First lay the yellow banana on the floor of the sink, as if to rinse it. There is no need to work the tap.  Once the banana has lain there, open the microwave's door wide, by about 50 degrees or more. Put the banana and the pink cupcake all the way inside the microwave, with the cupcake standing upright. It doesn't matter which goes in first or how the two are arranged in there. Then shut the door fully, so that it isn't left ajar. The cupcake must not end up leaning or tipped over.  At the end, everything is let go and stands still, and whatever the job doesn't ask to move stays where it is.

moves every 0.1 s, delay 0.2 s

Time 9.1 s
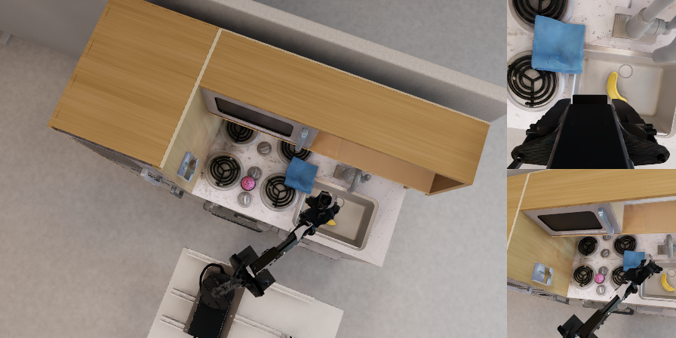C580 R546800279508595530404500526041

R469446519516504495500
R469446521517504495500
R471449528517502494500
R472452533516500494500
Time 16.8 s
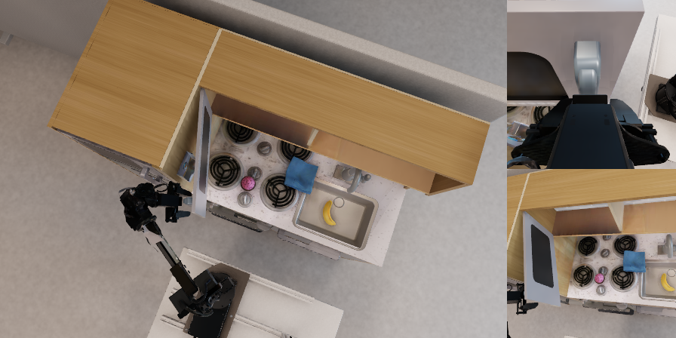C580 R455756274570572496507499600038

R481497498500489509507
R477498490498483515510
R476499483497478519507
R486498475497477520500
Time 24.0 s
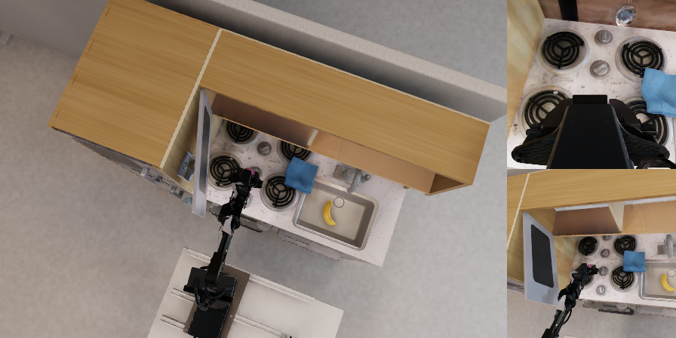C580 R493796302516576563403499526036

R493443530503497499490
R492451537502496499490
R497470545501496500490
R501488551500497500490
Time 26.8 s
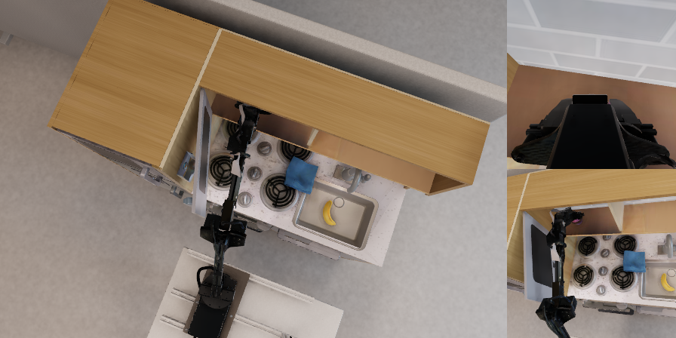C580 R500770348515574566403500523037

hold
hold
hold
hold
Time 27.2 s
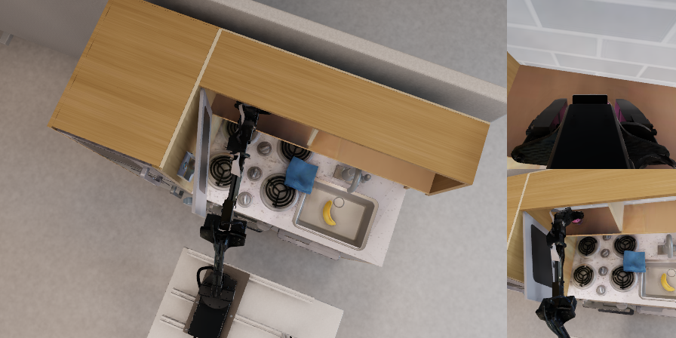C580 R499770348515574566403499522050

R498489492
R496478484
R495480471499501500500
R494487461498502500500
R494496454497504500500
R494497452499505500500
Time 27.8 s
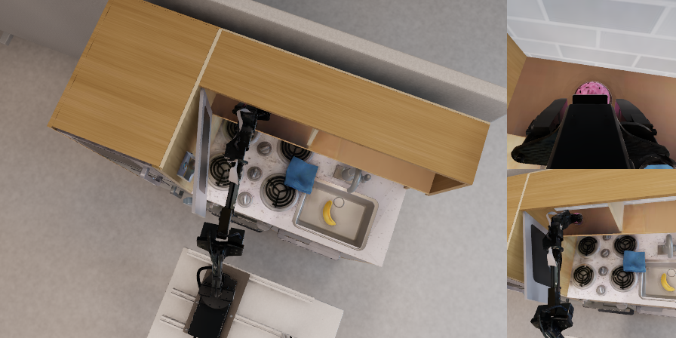C580 R498767341514576564403499523050

R500502447498503499500
R506507444497502500500
R522517450497499500500
R536524457497497500500
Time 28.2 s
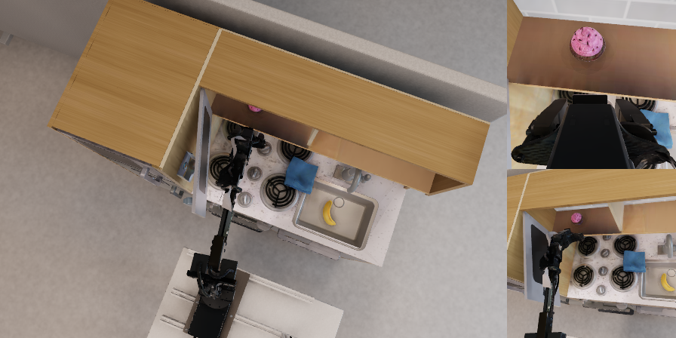C580 R494769321515579559404499526050

R549530462497499500500
R553531465497499500500
R554533465496499501500
R554535465496499501500
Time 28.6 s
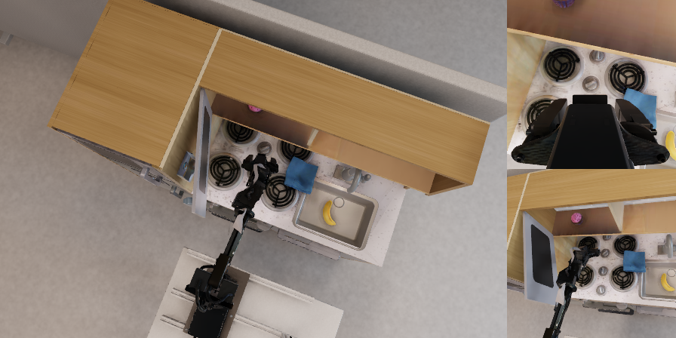C580 R505779306509581558401500515050

R553539464495498502500
R552539463494498502500
R551539462494499502500
R549539463495498503500
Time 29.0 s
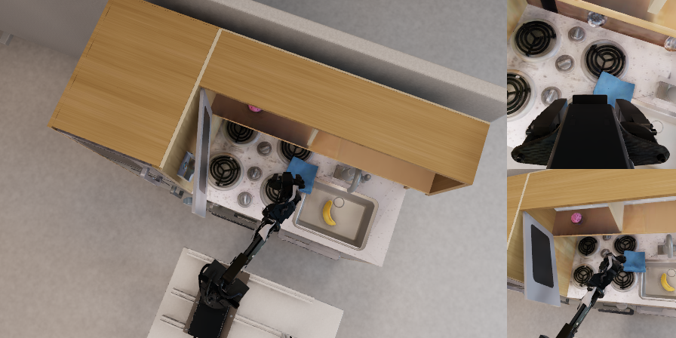C580 R523792294505583555400503505050

R548538464495497503500
R549538464495497503500
R546542465496497503500
R543545466496497503500
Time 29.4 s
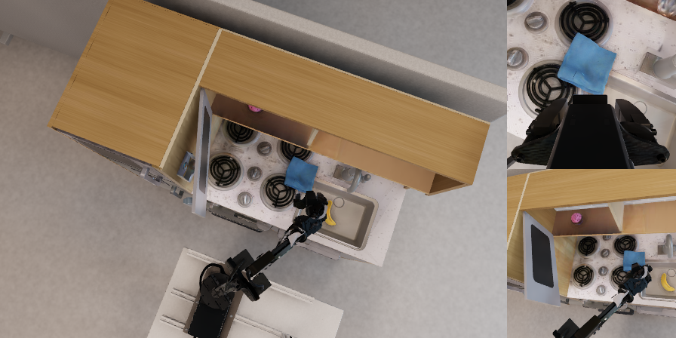C580 R541807282500587549400503496050

R534552473497499503500
R527557478498500503500
R518554484498501503500
R514549489
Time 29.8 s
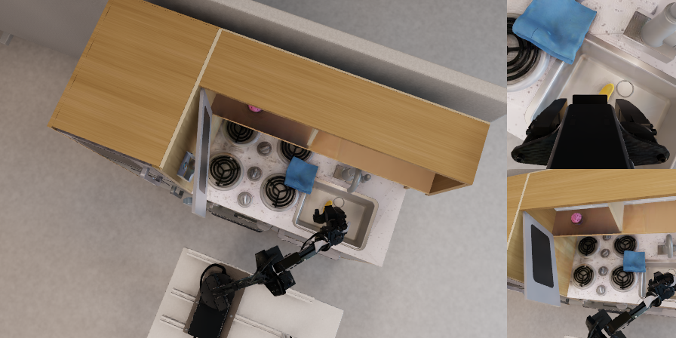C580 R555825272495589546401501489050

R511536492
R508527494
R506514495
R505505496
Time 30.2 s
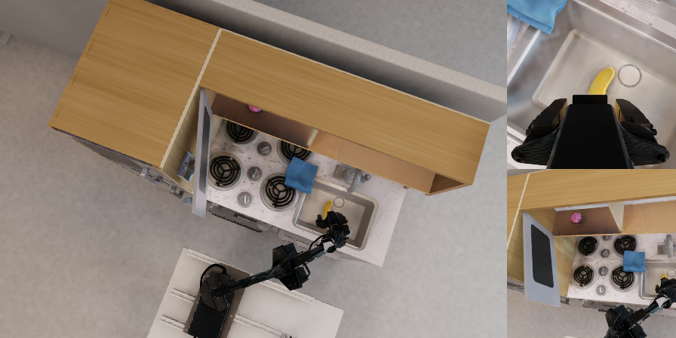C580 R559841270493589544401498488050

R504501496
R504500497
R504501497
R504500497
R503501497
R502500498
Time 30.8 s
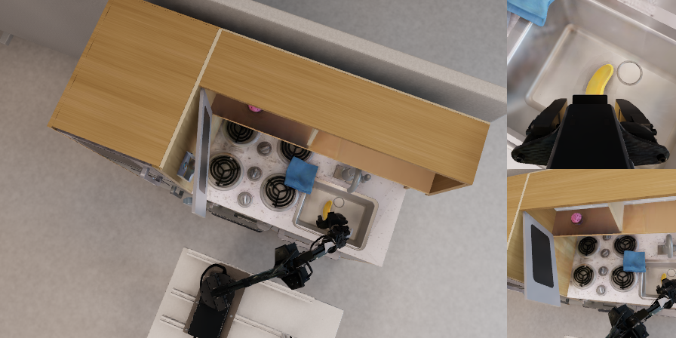C580 R560844269493589544401498489050

hold
hold
hold
hold
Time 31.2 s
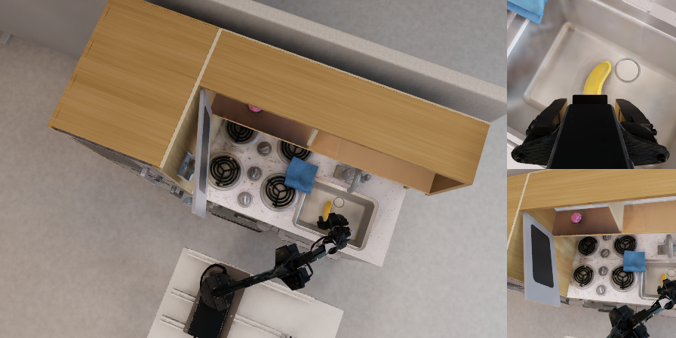C580 R560844268494589545401498490050

R499510505
R498518509
R497517509
R496514509
R496512510
R496511509
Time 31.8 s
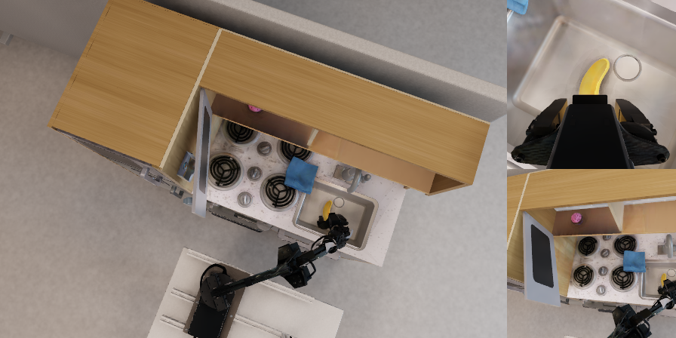C580 R561849269495589545400498492050

R496510508
R497507507
R496506507
R497506507
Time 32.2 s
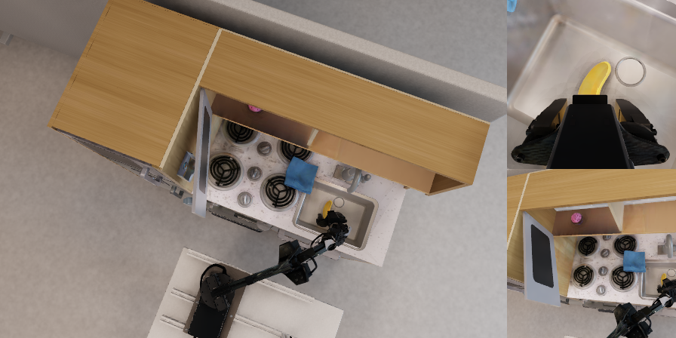C580 R561852271495589545400498492050

R497507508
R497506507
R496504506500499500460
R497501505500499500460
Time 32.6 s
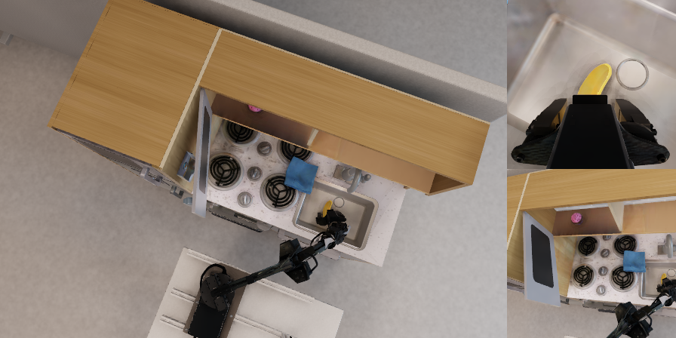C580 R561855272495589545400498492050

R497500504500499500464
R498500504500499500475
R497500504500498500476
R497501503500499500476
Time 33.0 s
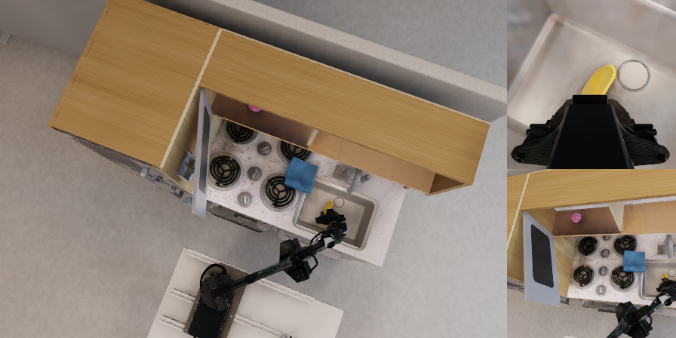C580 R561856273495589545400498492025

R499500502
hold
hold
hold
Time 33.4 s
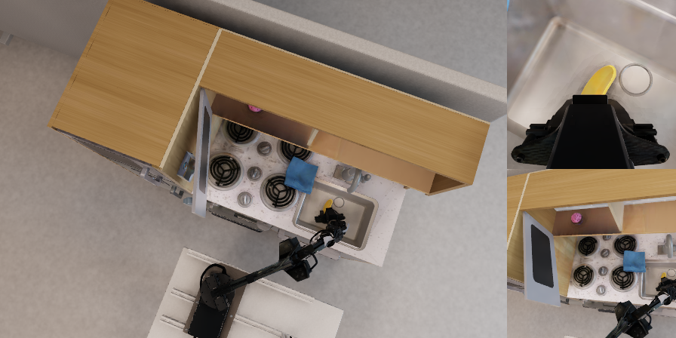C580 R560856274495589545400499491025

R499488499
R498475498
R498456497
R499442497
R497436497
R495436497
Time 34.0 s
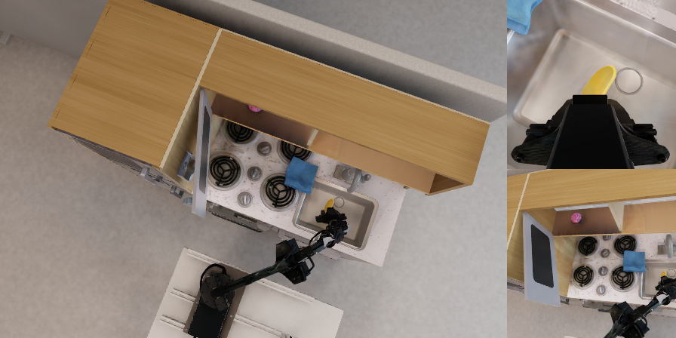C580 R560845273496589545400499492025

R487438501501502499490
R481441505501504499490
R470447514502504499490
R463452521503506499490
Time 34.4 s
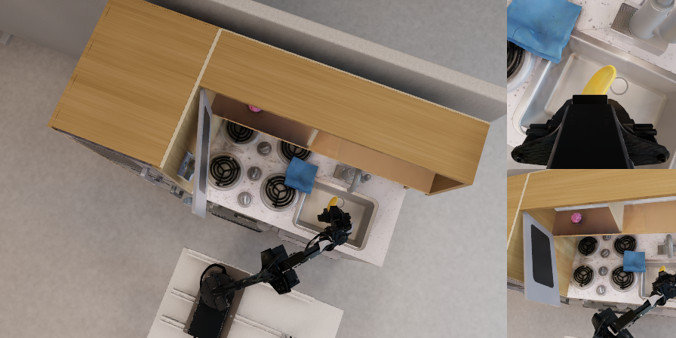C580 R557822273498589546400500496025

R458455524503507499490
R459456525503507498490
R459457524503507497490
R458458524503507497490
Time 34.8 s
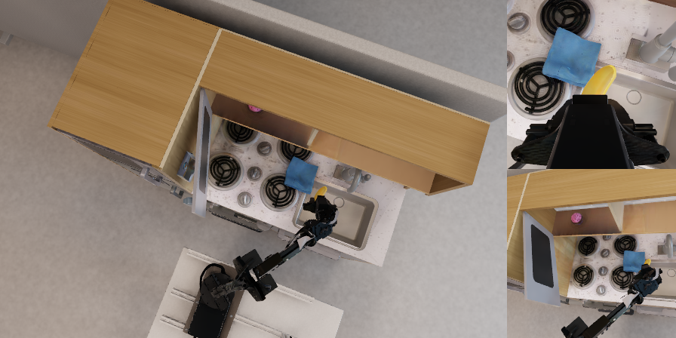C580 R544804281502587550400497509025

R457458525503506497490
R456458525503506497490
R456459526504506497490
R456459527504506497490
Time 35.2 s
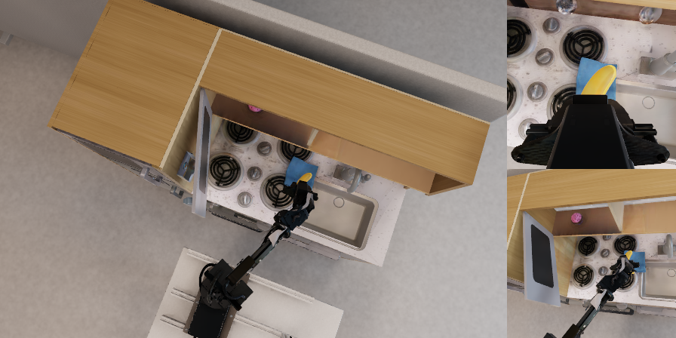C580 R531790289510585551403497523025

R464463536503505497490
R471467545503503497490
R486482550
R498499553499498500490
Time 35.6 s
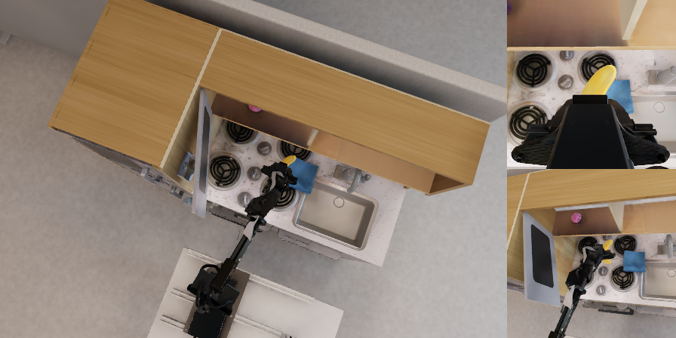C580 R516773303521581554408498539025

R508508549
R512509544497500500490
R513509538497500500490
R512509534
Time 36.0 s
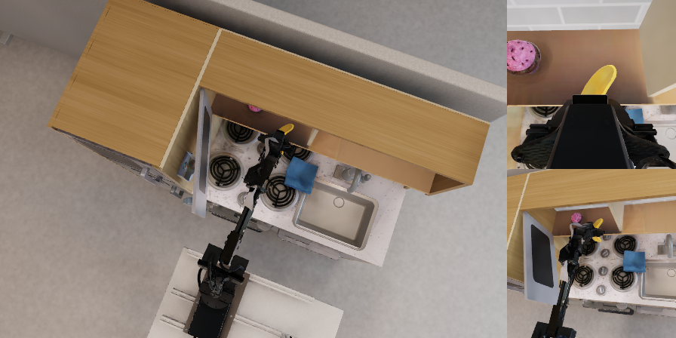C580 R516769323521580556408498539025

R510511529497500500490
R509512526
R507516517
R505519511
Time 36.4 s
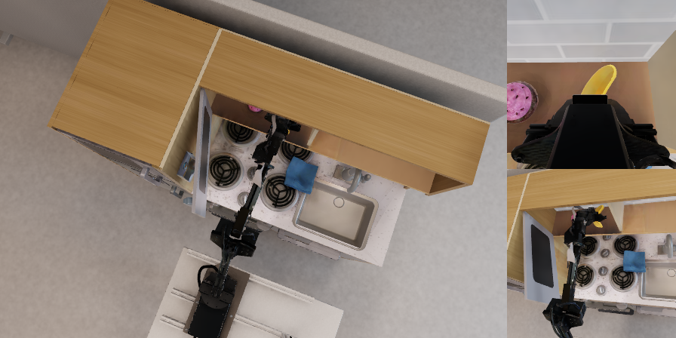C580 R520771337521580556407498538025

R503512503
R502504499
R501500498
R501500498
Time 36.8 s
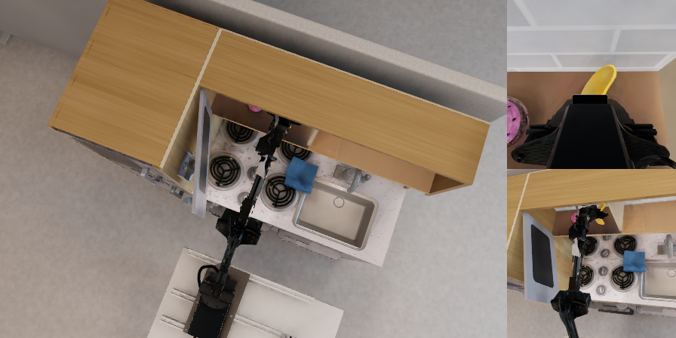C580 R522776342520581555407498538025

R501500498
hold
hold
hold
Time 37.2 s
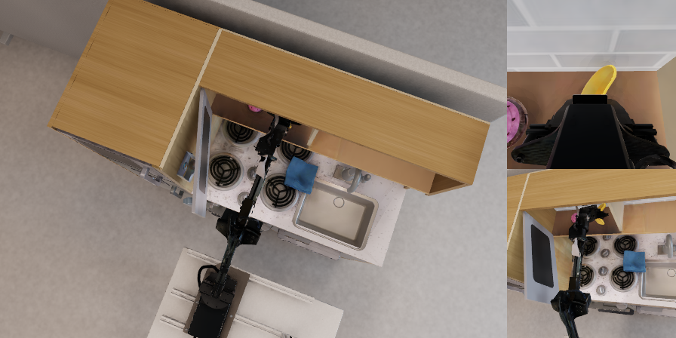C580 R522776342521581555407498538025

R500500499500501500520
R500500499500501500520
R500500500500500500516
hold
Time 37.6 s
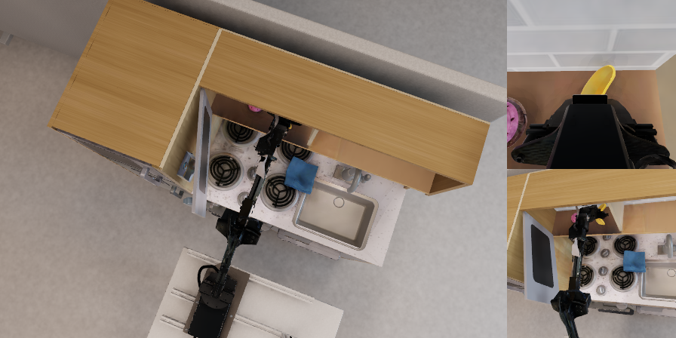C580 R522776341521581554408498539034

hold
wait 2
R498489494
R495478488
R491476477499499500500
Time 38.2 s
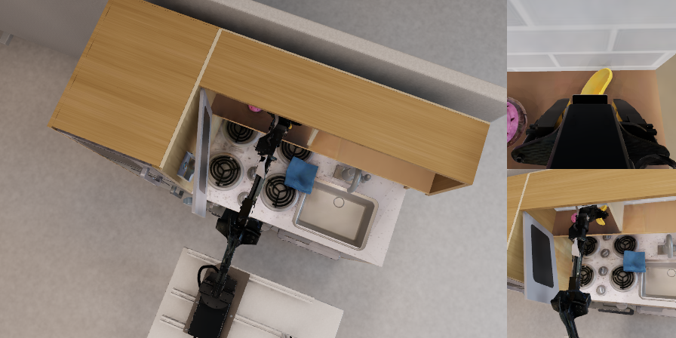C580 R522776341521581554408498539044

R488479470499499500500
R486484463498500500500
R485487460499499500500
R482488454498499501496
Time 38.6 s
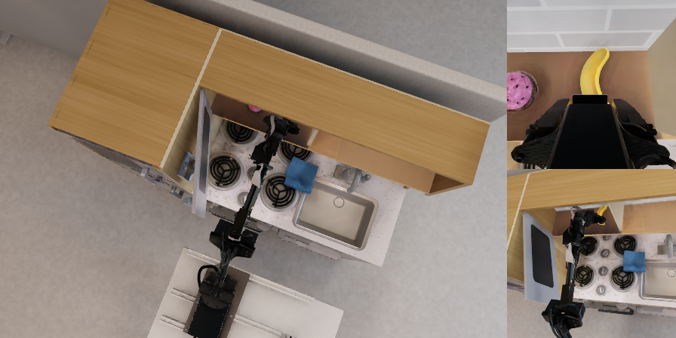C580 R518770331520584550408499539044

R479488449497500502500
R477487447497501502500
R475488447497501502500
R473490447496502502500
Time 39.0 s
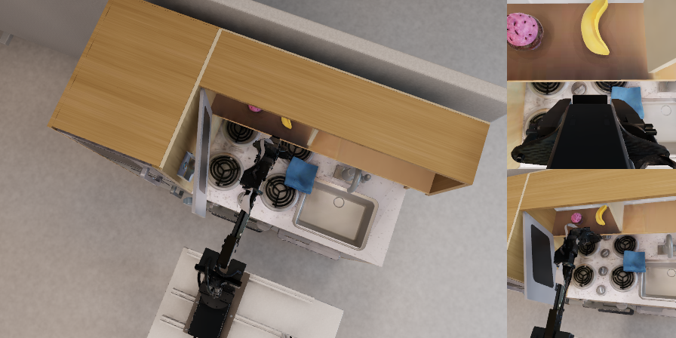C580 R510768312518588544408499538040

R471491447494503503500
R471491447494503503500
R470491448494502503500
R471492447494502503500
